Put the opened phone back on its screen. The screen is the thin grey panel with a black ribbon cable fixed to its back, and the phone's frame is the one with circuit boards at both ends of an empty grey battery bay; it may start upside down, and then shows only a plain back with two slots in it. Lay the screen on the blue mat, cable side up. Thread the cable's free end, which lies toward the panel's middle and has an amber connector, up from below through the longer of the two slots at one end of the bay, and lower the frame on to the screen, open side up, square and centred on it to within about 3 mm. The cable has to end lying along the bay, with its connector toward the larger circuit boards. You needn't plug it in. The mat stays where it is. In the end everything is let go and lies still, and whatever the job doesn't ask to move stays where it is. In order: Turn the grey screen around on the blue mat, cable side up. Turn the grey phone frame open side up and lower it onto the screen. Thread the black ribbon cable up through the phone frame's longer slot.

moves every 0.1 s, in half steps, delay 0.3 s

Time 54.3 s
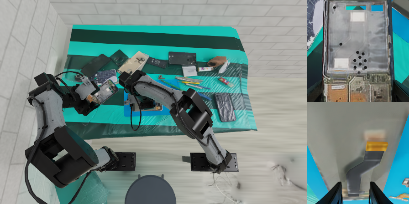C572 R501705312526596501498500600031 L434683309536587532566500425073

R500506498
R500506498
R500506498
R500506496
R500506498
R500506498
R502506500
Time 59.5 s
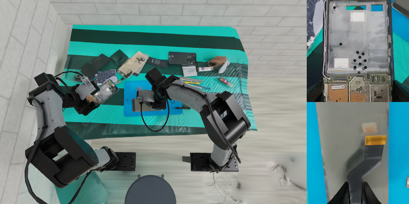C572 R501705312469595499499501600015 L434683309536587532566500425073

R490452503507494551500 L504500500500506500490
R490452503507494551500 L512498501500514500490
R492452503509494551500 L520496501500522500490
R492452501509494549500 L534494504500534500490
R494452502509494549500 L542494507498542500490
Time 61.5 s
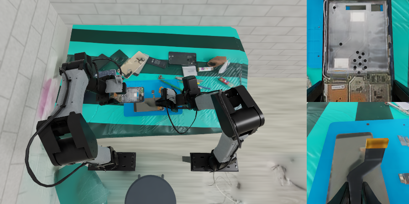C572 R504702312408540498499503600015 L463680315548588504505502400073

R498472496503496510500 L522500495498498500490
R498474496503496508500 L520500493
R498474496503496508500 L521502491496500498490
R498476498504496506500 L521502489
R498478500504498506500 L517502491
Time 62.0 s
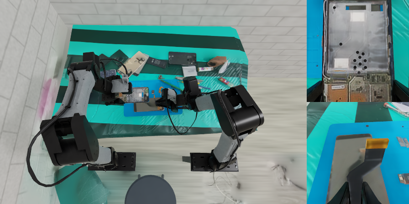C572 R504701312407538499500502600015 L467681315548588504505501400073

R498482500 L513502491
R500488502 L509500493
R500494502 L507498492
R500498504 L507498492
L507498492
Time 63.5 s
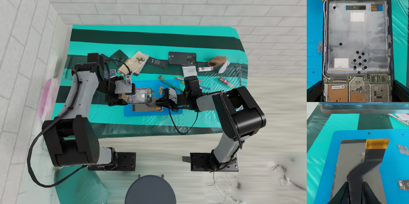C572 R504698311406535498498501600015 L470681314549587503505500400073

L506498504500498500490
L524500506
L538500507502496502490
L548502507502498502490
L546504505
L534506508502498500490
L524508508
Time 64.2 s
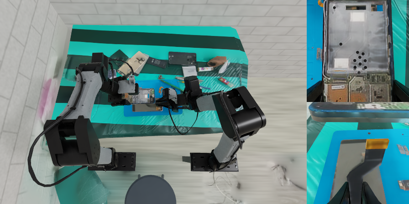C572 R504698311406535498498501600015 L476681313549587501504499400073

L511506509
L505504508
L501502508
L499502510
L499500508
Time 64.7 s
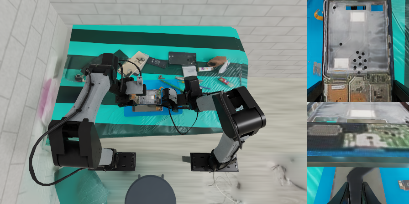C572 R504698311406535498498501600015 L481682312549587501505498400073

L499500508
L500500506
L500502504
hold
hold
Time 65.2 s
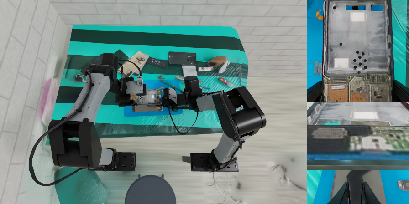C572 R504698311406535498498501600015 L481682313549587502505499400073

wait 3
L500502502
L500504506
L497506508
L497508508
L497508508
L498510506
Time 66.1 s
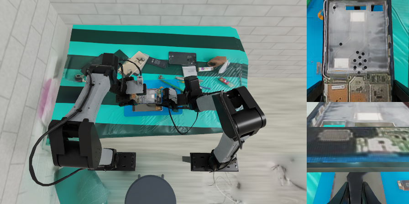C572 R504698311406535498498501600015 L481682314549587503505500400073

L498508506
L498510504
L496510504
L498510504
L498508504
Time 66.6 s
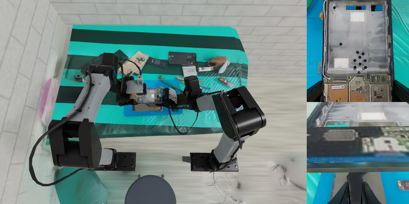C572 R504698311406535498498501600015 L481682314549587504505501400073

L498506502
L498502504
hold
hold
hold
L500498504
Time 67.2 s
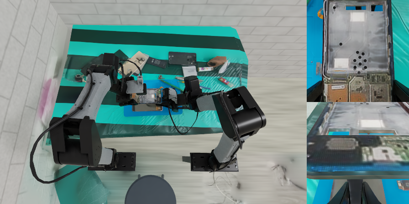C572 R504698311406535498498501600015 L481684314549587502505499400073

L500498502
L498498502
hold
L500500504
L500502502502502500490
L498506504
L496508504504502498490
L498512504
L498512502
L496516498
L496520496
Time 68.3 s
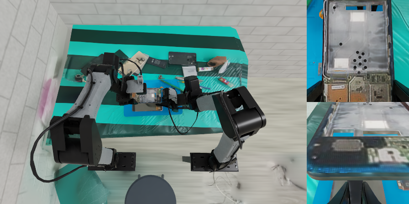C572 R504698311406535498498501600015 L481684316549587503504502400073

L498526494
L499532492
L501536486
L501540482494498500490
R498498498 L499532482494498500490
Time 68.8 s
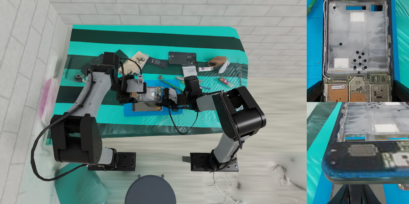C572 R504699311406535498499501600015 L481685317549587505504504400073

R498494498 L497528482492498503490
R498494498 L493526482492498505490
R498494498 L493524482492498505490
R498494498 L491524481492498505490
R498494498 L491524481492498505490
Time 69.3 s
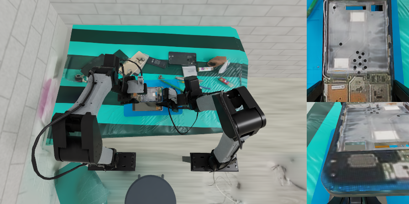C572 R504699312407536499499502600015 L482687318552585506504505400073

R498494498 L489524481491498507490
R498494498 L489520483491498507490
R498496498 L493510491494500504490
L502492502
R500504498 L506490504
R500502498 L506490504
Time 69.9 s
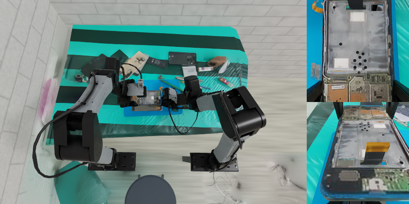C572 R504698312406534498498500600015 L480691315548588502504500400073

R500502498 L506490504
L506490506
L506490506
L505492508
L506494504
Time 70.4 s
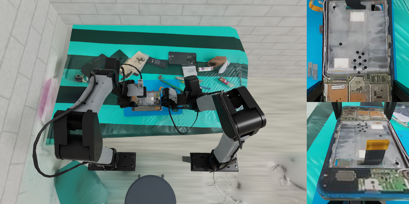C572 R504698312406534498498500600015 L480691314548588501504499400073

L506496502
L504496502
L502498502
hold
hold
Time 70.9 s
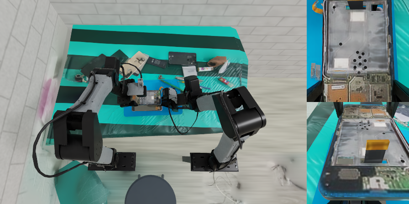C572 R504698311406534498498501600015 L481690315549587502504500400073

hold
hold
hold
R502502500500500498514
R502502500500500498512
R502502502502500498507
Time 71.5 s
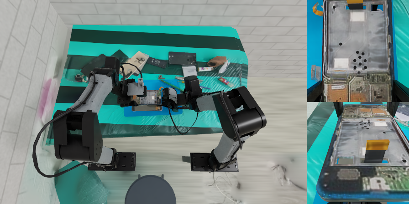C572 R504698311406534498498501600015 L481690315550587502504500400073

hold
hold
hold
R498498502502500500507
R498498502502500500507
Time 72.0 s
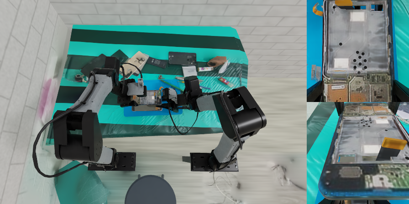C572 R504698311406535498498503600027 L481690315550587502504500400073

R506498496502496500500
R513498491502494500500
R539498487500492502500
R563496482498490502500
R589492486496492504500 L500502500
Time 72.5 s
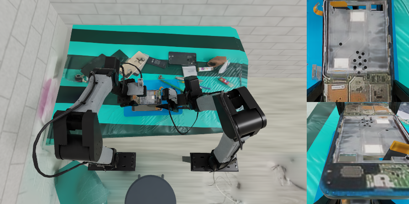C572 R505698311407536497497500600033 L481690315550587502504500400073

R601490483494492506500 L500504500
R592490478492494505500 L500514500502504502490
R576494471487498507500 L500522500500508502490
R541504461483496509500 L500530498500512500490
R515510459481496509500 L500532496500512500490
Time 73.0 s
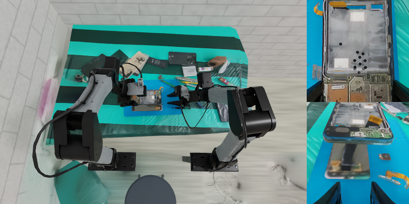C572 R523696317408539502499493600033 L481690315550587503504501400073

R498508468483496509500 L503528492500512500490
R496504476483498509500 L505526488500512498490
R495504480483500509500 L507526480498510498490
R495504482483500509500 L508528474494510498490
R495504484483500509500 L508522474494508498490
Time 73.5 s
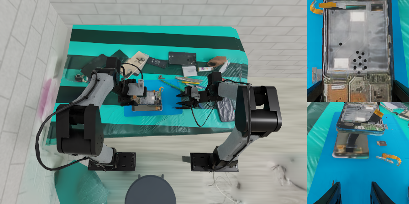C572 R529696314408539500498493600033 L481694317550587501497503400073

R495504486485500507500 L507516478494506498490
R497502492492500505500 L507512480494504498490
R498498496 L507510480494502498490
L507510480494502498490
L505510480494502500490
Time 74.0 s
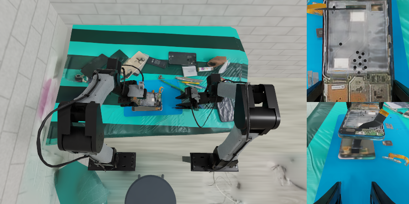C572 R528697312407536498497500600033 L481696316550586500494503400073

L503508484
L503504490
L502502494
L502502494
hold
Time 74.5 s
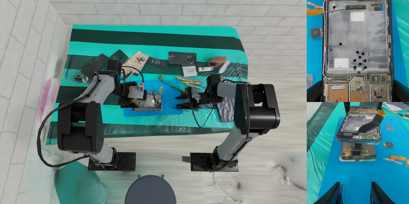C572 R528696312406535498498500600033 L481697314551586498494502400073

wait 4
L500502500
L500504502500504500490
L502510504500506500490
L504516506500510498490
L505516510502512498490
L507514516504512496490
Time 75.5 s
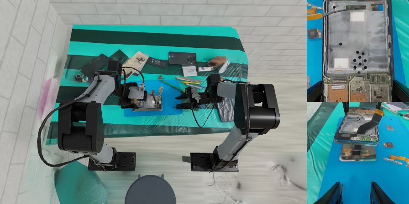C572 R528696312406535498497500600033 L482698314551586497493500400073

L507504520506510496490
L508500525510506497490
L508500529510506497490
L510504527510504497490
L510508525508502499490
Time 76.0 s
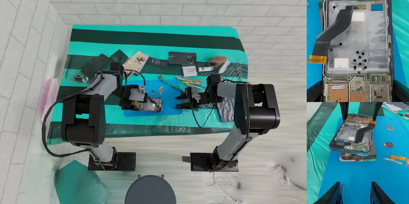C572 R528696312406535498497500600033 L482703312551586491487497401073

L509504523508502499490
L509504519508502499490
L505502516506500498490
L503500514
L503498512
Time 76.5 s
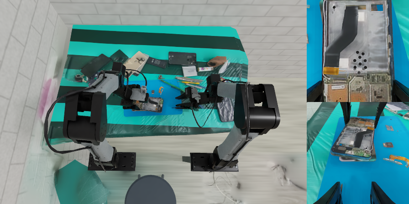C572 R528696312406535498497500600033 L484704314551585491485499401073

L501498510
L501498510
L501498510
L501498510
L501498508
L502498506
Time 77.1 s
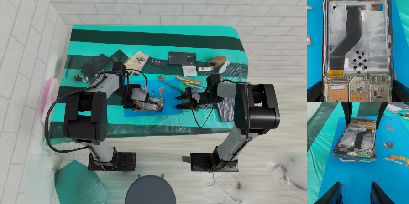C572 R528696312406535498497500600033 L484705315552585492485500401073

L502498506
L500498506
L500498504
L500498504
hold
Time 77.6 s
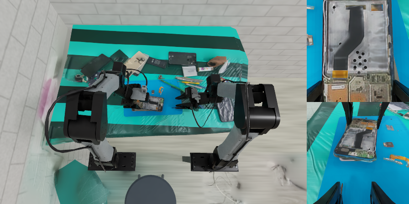C572 R528697312406535498497500600033 L484705315552585493485501401073

hold
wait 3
L500498504502496502490
L499496508504494502490
L500498504504490504490
L498500498506486506490
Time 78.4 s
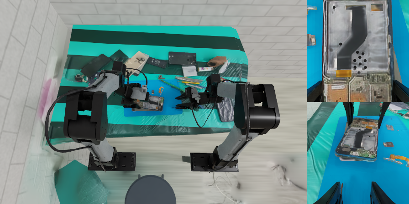C572 R528697312406535498497500600033 L484705316552585494486501401073

L497502490504484506490
L493500485503482508490
L489498487503484508490
L489500487503486508490
L487502489504488506490
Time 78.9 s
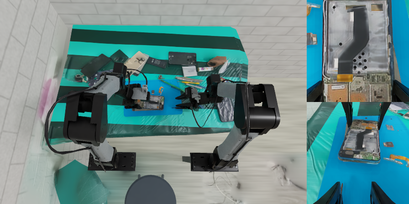C572 R528697312406535498497500600033 L485705315552585497493500400073

L487502489506490506490
L487502489504490506490
L485504485501492508490
L487504487501494508490
L487504487501496508490
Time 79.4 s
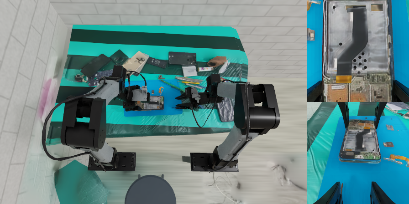C572 R528697312406535498497500600033 L485705313552585501500501400073

L487504489501496508490
L487504489501498508490
L487504489501498508490
L487504491500498506490
L490502495
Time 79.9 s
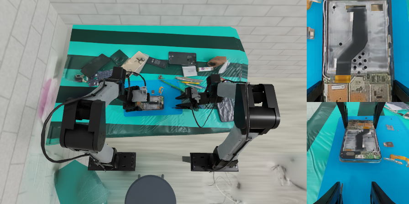C572 R528697312406535498497500600033 L485705313552586502502501400073

L496502498
L498502496
hold
hold
hold
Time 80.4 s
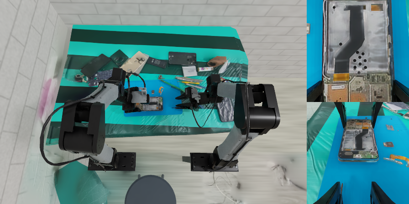C572 R528697312406535498497500600033 L484706312549587503503502400073

hold
hold
hold
L500500500
hold
L500500502500496500490
L500500504
L500500504500494500490
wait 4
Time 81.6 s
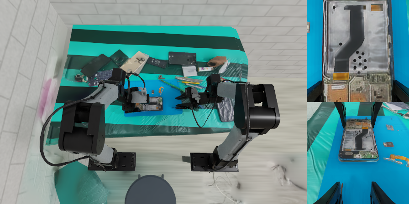C572 R528697312406535498497500600033 L483706312549587503504502400073

hold
L500500502500498500514
L500500502500498500506
hold
L500498504
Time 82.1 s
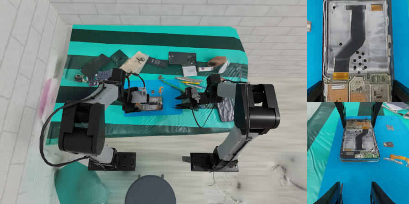C572 R528697312406535498497500600033 L483706312549587504506501400075

L500498504
L500498504
L500498504
L500498504502502500509
L500498504502502500509
L500498504502502500505
L500498504
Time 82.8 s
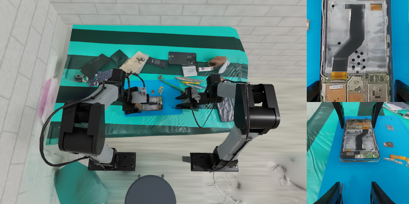C572 R528697312406535498497500600033 L483706312549587503507500400082

L500498504
L500498504
L500488504
L500476504
L496450500502502500500
L490428495502506500500
